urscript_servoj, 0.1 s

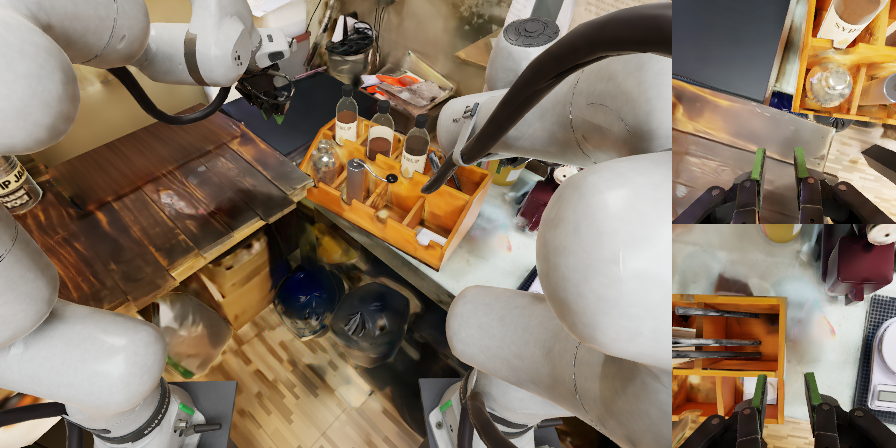R joints -18 -33 14 -158 -6 146 35, 431 -367 159, 32 -21 -92, -55 -83 0, 32. L joints -12 1 -6 -123 -5 145 18, 597 108 172, 32 -16 -93, -49 -87 -2, 24. Camera -202 -32 683, 66 -1 -75, -1 -100 0
servoj([-0.3189, -0.5698, 0.2458, -2.7577, -0.0986, 2.5498, 0.6091]) # right
rq_move(160) # right
servoj([-0.2103, 0.0146, -0.1010, -2.1521, -0.0929, 2.5333, 0.3077]) # left
rq_move(184) # left

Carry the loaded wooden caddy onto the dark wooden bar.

servoj([-0.3476, -0.5326, 0.2761, -2.7430, -0.1160, 2.5650, 0.6706]) # right
rq_move(159) # right
servoj([-0.2173, 0.0838, -0.1121, -2.0722, -0.0946, 2.5113, 0.3334]) # left
rq_move(183) # left
